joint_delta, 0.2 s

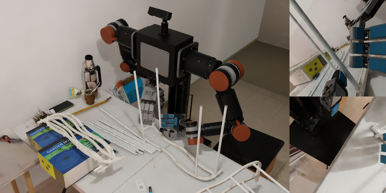R joints 83 -95 -17 77 -77 -76 -89, 42 -25 41, -23 -8 -97, -97 8 22, 142, tips -102 -34 149, -166 -203 125, -134 -219 125, -105 -236 124. L joints -91 -58 -47 105 -79 -76 11, 188 140 72, 73 -68 8, -68 -73 -10, 17, tips -99 70 133, -88 98 124, -63 114 123, -35 125 114. Camera 1417 1106 1380, -62 -55 -56, -67 75 0

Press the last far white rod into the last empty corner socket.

R500500500500500500500499t500500500i500500500m500499500r500500500 L506508500508500506502503t500500500i500500500m500499500r500500500
